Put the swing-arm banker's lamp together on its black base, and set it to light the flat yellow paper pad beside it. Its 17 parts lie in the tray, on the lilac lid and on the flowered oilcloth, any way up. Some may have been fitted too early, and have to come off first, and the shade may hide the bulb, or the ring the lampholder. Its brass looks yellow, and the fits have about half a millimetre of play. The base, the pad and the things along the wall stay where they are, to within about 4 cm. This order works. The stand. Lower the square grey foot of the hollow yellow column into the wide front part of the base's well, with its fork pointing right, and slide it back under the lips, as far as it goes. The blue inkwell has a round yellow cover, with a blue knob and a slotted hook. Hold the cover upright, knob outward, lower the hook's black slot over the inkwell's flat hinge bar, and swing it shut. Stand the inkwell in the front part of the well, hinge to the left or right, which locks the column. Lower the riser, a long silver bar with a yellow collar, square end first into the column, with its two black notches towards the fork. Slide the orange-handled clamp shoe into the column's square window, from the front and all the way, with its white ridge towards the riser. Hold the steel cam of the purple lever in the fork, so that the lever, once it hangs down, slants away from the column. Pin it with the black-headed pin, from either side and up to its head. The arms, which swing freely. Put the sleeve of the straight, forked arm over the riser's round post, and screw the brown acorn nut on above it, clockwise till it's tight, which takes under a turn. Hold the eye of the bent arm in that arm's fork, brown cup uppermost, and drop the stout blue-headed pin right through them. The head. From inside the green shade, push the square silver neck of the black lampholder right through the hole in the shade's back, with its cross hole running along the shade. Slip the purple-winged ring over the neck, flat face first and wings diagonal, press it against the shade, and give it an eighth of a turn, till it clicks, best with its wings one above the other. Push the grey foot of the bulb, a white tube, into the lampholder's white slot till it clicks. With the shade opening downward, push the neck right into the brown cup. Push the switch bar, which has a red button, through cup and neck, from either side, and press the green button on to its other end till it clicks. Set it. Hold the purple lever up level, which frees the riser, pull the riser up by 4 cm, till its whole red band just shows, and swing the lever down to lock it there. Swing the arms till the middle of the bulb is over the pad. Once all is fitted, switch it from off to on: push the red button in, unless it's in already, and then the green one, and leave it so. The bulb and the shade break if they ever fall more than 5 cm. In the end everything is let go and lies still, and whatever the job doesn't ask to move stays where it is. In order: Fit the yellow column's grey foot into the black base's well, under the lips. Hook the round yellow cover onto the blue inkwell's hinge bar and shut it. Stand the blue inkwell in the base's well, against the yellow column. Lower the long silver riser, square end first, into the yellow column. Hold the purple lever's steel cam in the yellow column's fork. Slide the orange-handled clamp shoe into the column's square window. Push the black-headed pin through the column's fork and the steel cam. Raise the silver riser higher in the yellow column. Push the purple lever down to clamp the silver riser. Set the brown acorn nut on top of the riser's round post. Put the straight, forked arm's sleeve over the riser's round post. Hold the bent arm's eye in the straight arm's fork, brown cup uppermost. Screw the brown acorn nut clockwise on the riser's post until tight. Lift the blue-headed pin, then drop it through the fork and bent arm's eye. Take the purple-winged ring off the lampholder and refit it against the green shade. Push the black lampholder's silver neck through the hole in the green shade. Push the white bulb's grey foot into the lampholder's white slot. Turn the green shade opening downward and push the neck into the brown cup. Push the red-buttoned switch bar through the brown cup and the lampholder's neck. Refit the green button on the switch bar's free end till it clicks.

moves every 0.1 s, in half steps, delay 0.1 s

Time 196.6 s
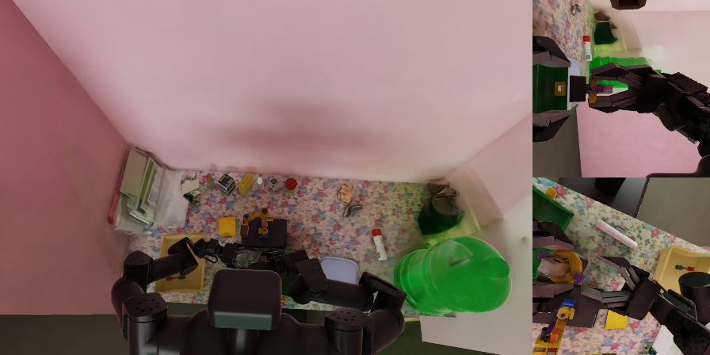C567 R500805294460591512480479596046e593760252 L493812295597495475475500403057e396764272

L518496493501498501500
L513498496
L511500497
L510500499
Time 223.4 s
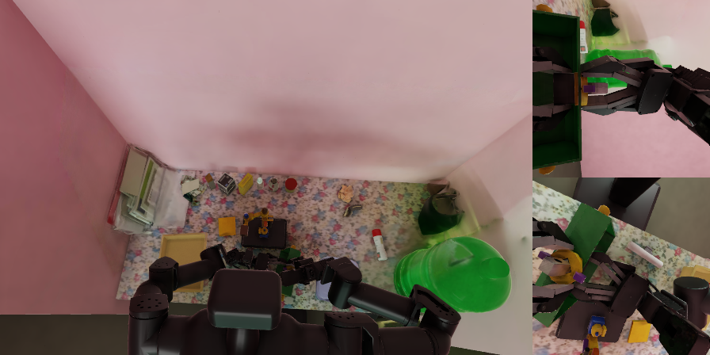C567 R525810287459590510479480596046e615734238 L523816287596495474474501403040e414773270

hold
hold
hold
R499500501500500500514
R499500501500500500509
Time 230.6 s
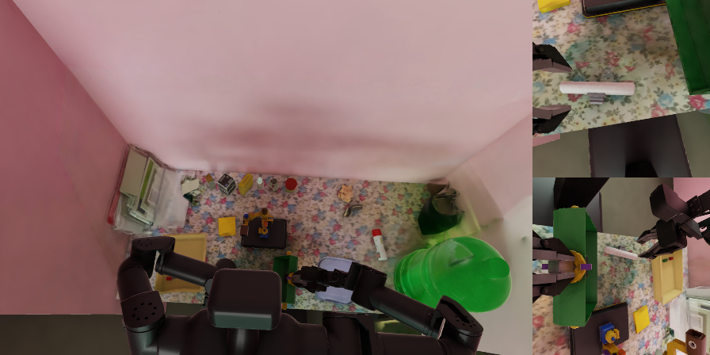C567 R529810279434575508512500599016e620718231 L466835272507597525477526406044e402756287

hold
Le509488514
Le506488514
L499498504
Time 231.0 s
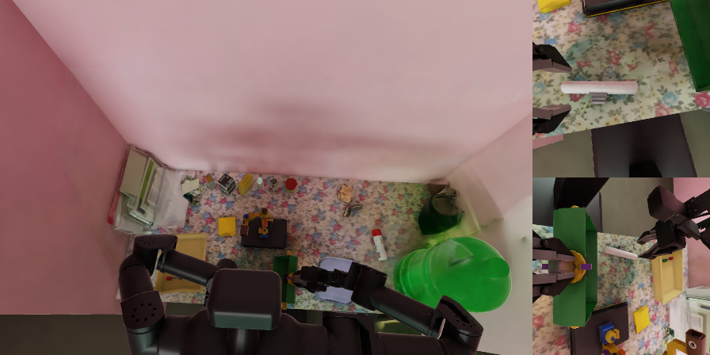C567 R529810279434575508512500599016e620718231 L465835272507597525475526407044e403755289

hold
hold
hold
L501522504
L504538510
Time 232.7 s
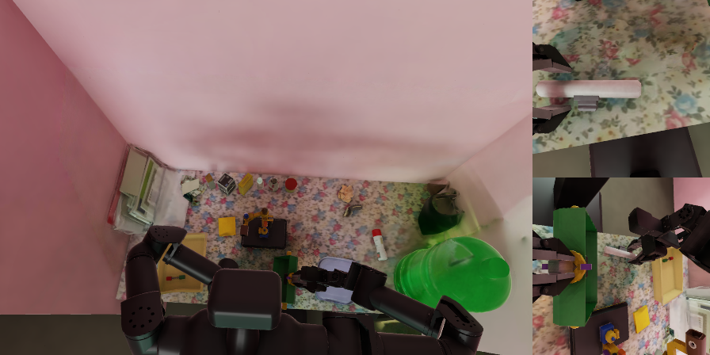C567 R529810279434575508512500599016e620718231 L466848276506597525476526407033e410750296

L501500499500500500468e506496506
L503500500500500500479
L501500501500500500479
L501500501500500500479
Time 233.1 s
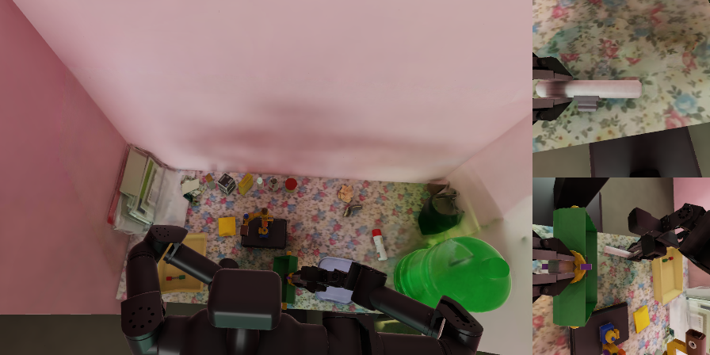C567 R529810279434575508512500599016e620718231 L466848276506597525476526406022e411749296

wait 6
L503474500497498497490
L506446500494494497490
L517448503489482492490
L527466504483472486490
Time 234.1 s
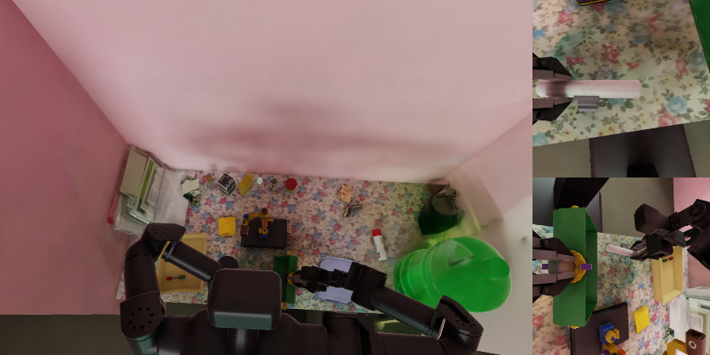C567 R529810279434575508512500599016e620718231 L467842275507597521480522405022e409747297

L527478501480468486490
L525480503480470486490
L527484501480470486490
L525484500482468487490
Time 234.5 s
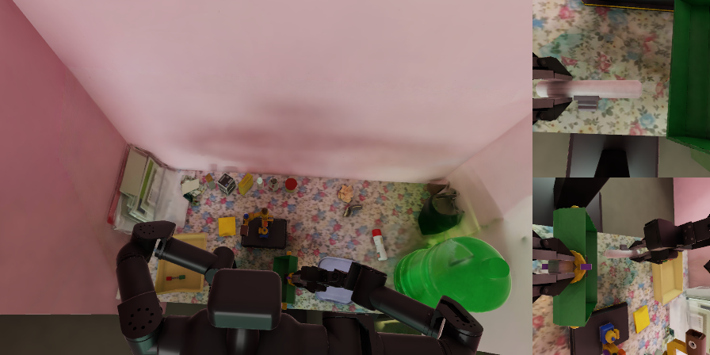C567 R529810279434575508512500599016e620718231 L474837275514599508504507400022e402745296

L525484497480468486490
L525486497480470486490e473492490
L524486499480470486490e476494490
L524486501482470487490
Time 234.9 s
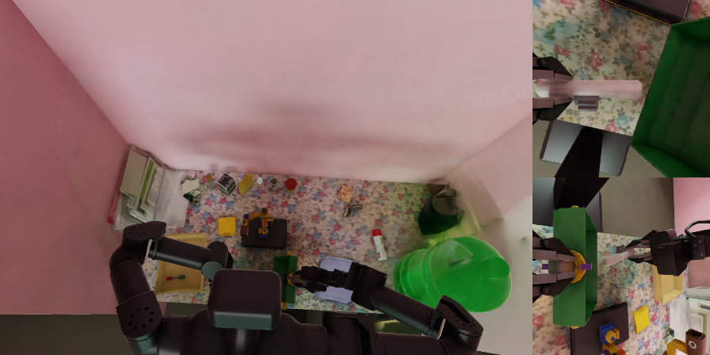C567 R529810279434575508512500599016e620718231 L479834274523597498523493403022e398744294

L523486503480468489490
L524486499479468487490
L525486500480468486490
L525486497480468486490
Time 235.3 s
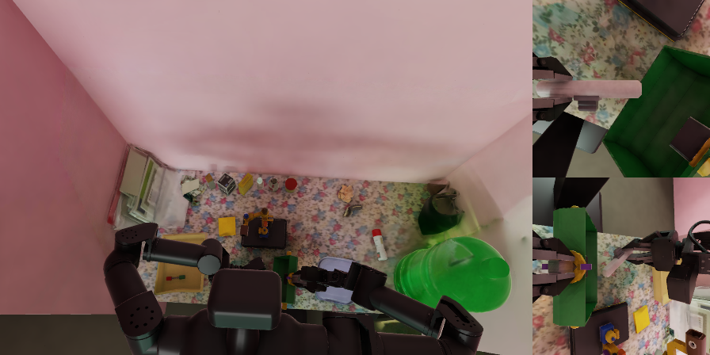C567 R529810279434575508512500599016e620718231 L485830274533594491542477412022e394744291

L524486496479470487490
L523486497479470487490
L524486499479468487490
L524488496479468487490
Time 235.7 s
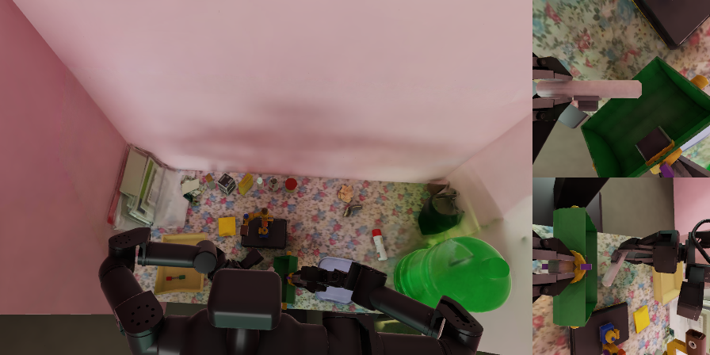C567 R529810279434575508512500599016e620718231 L491826273546587485558458431022e389746286

L524488496479470487490
L524488496477470486490
L524486499480470486490
L523488497479470487490
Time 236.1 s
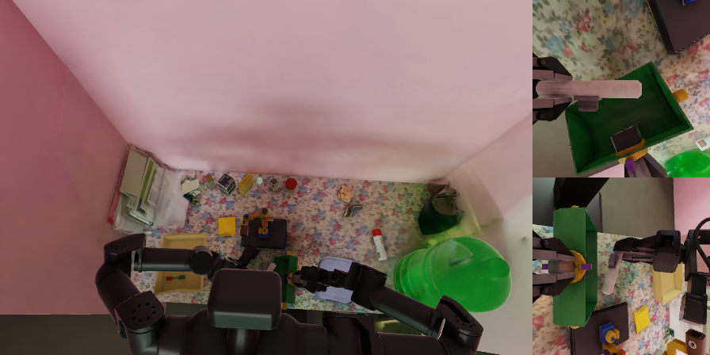C567 R529810279434575508512500599016e620718231 L496824273557581484565444449022e387748282

L524486493477470486490
L525486494479470487490
L528488491479470487490
L533488490477470486490
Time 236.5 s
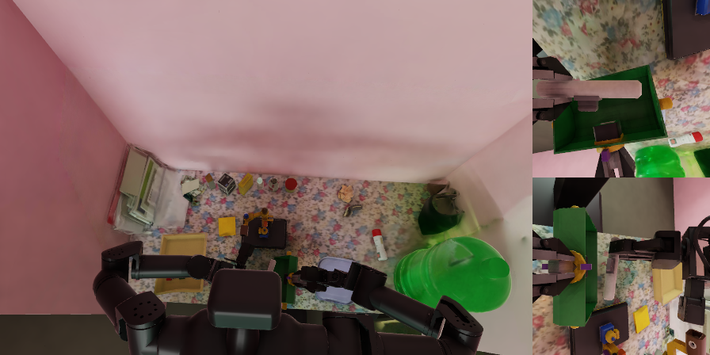C567 R529810279434575508512500599016e620718231 L502821273568572486568432473022e385751277

L535500490482476490490
L535508490487484493490
L534510491492490494490
L518506493496494496490
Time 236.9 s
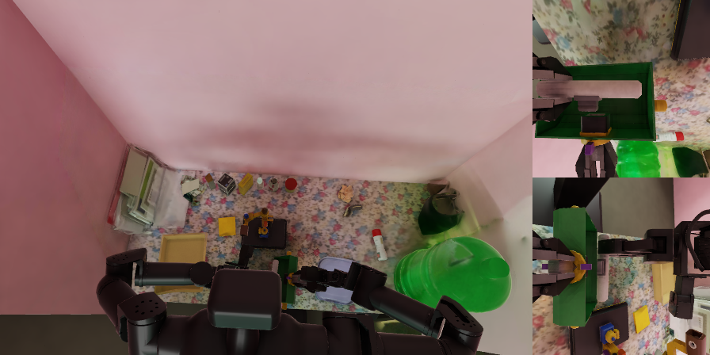C567 R529810279434575508512500599016e620718231 L510821272574566490565425491022e387756274

L514508494
L514512497
L514510497
L513508496
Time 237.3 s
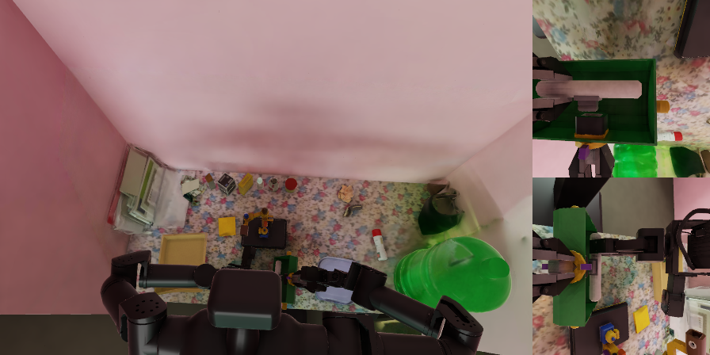C567 R529810279434575508512500599016e620718231 L512822272575565490565424493022e389758273

L513510496
L513510496
L511510497
L508506497
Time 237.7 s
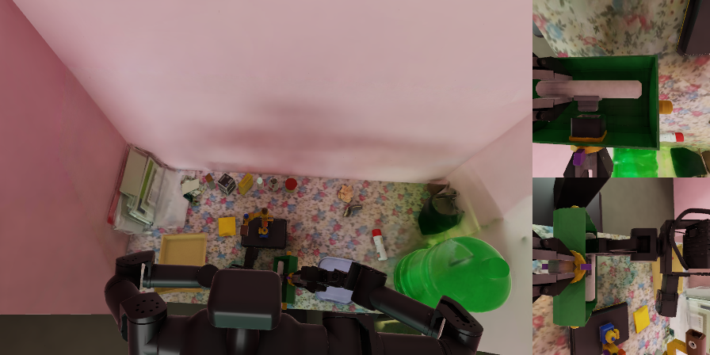C567 R529810279434575508512500599016e620718231 L514824272575565490565424493022e391760273

L503502497
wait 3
L501498499
L504494499
L507492499501498501490
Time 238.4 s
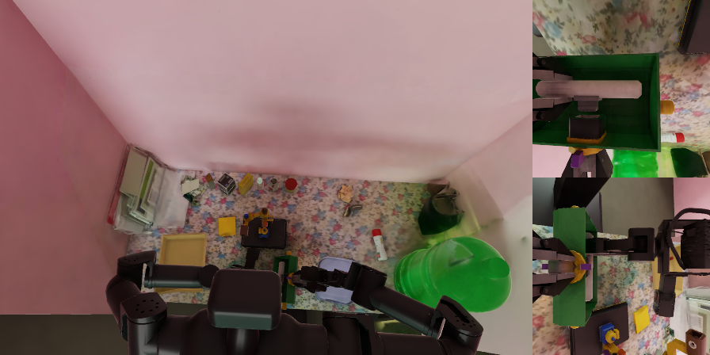C567 R529810279434575508512500599016e620718231 L515825271575565490565424493022e392761273

L508490500
L508490497
L506492500
L506492500
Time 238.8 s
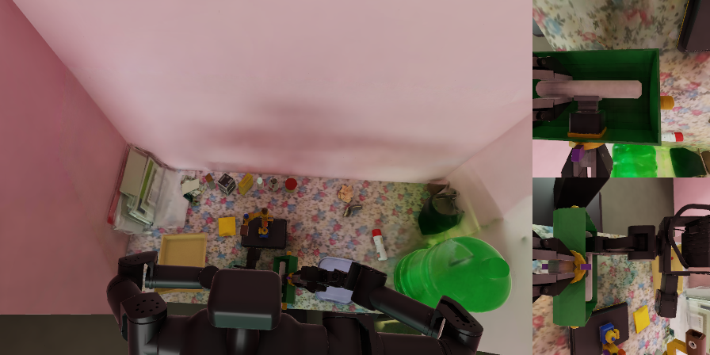C567 R529810279434575508512500599016e620718231 L516823271575566491566425492022e393761273

L508492500
L508490500
L508490500
L510488499
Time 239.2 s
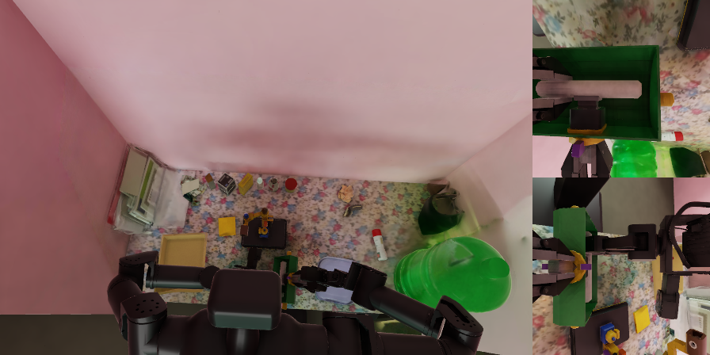C567 R529810279434575508512500599016e620718231 L517822271575566491566425493022e393761274

L510488499
L510488499
L513486499
L510488499
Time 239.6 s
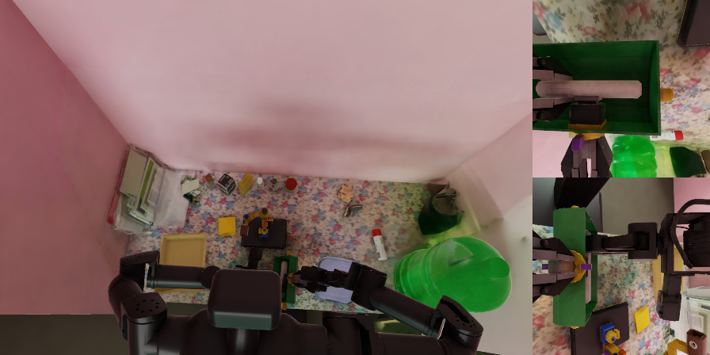C567 R529810279434575507512500599016e620718231 L518821271574566491566425493022e394761274

L506494500
L504494499
L504494499
L504494499
L504494499
L504494499
L504494499
L500500500
L496504501
L497504500
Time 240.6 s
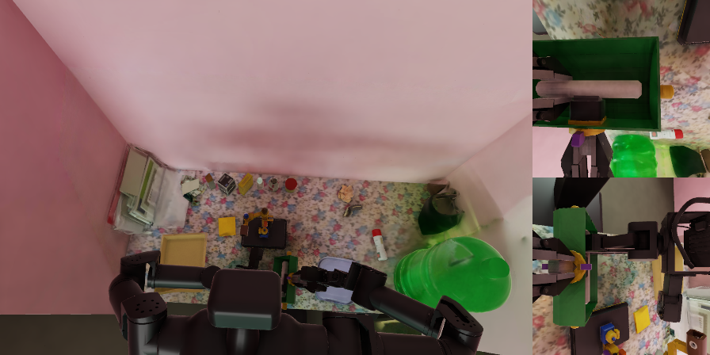C567 R529810279434575507512500599016e620718231 L519821271575566491565425493022e394762274

L497504500
L497504500
L497504500
L497502500
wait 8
L499504501500500500514
L499504501500500500514
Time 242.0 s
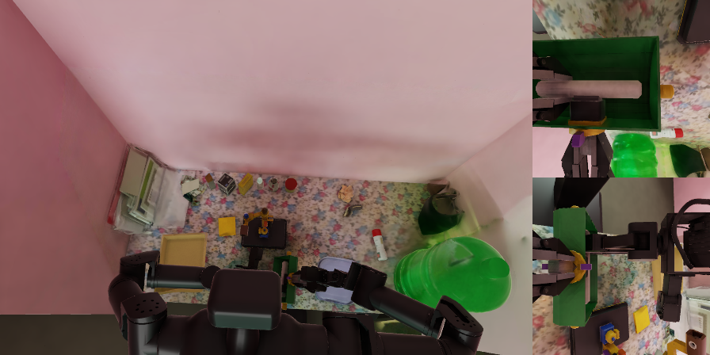C567 R529810279434575507512500599016e620718231 L518821271575565491565424493023e393761274

L483490503500500500512
L472474506
L462466510507500499500
L459464510514502497500
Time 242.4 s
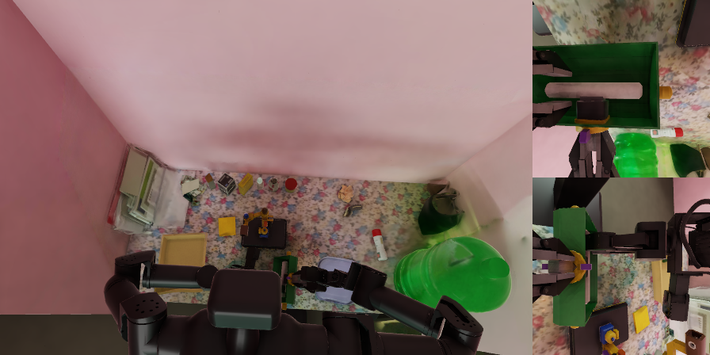C567 R528810279434574507512500599016e620717231 L514817271575565492565424491034e389759273

R521490510500514492490 L473480507527504496500
R540478520501528482490 L489496506535506493500
R550470521501530476490 L496504496534508491500
R545468520501528476490 L496506496534508491500
